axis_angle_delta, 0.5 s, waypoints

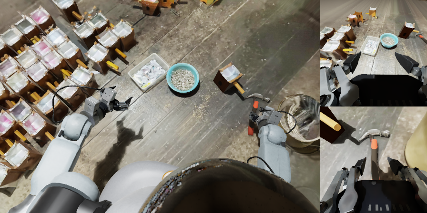R 584 -354 69, 59 -4 -81, -6 -100 0, 61. L 420 327 285, 79 -22 -57, -27 -96 0, 92. Camera 106 56 1236, 30 9 -95, 30 -96 0

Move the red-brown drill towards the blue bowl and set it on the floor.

right position: -17.8 -6.6 3.3; rotation: 0.16 0.90 -0.40 6.6; gripper: 9.2
